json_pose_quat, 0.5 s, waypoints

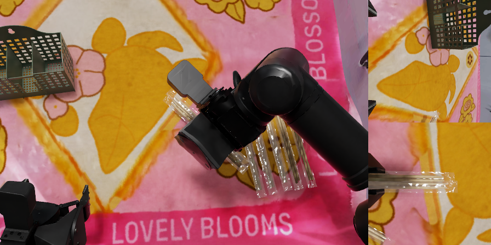R 460 -58 47, 17 14 -98, 70 -72 1, 20. L 354 229 93, 78 -13 -61, -13 -99 3, 105. Camera 206 -1 952, 29 -1 -96, -3 -100 0
{"right": {"position": [0.460, -0.058, 0.047], "rotation": [0.034, -0.920, -0.376, -0.104], "gripper": 0.020}, "left": {"position": [0.354, 0.229, 0.093], "rotation": [0.044, 0.895, -0.053, 0.441], "gripper": 0.105}}

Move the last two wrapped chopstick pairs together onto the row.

{"right": {"position": [0.442, -0.089, 0.042], "rotation": [0.021, -0.976, -0.189, -0.104], "gripper": 0.017}}
